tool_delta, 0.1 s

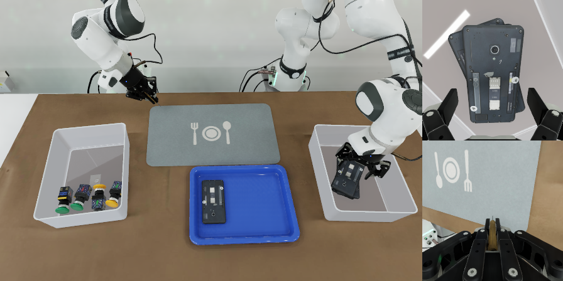R -198 736 713, 47 88 5, -88 47 -9, 11. L 497 803 454, 0 100 0, -83 0 55, 87. Camera 853, 2 81 58, 100 -2 0

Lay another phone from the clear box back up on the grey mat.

R500500500500500500489 L502500502500500500501
